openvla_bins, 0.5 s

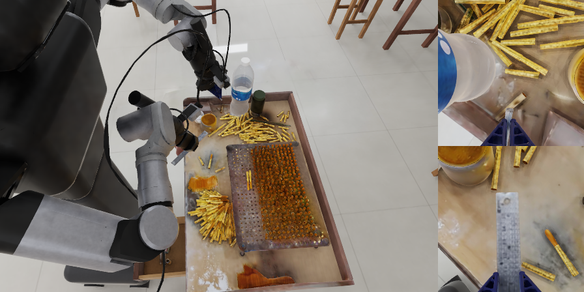R -88 -12 867, 33 10 94, 77 54 -33, 17. L 2 -192 973, 37 61 70, -78 61 -12, 5. Camera 825, 0 -53 -85

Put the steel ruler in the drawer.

130 164 106 128 128 128 19 128 128 128 128 128 128 0
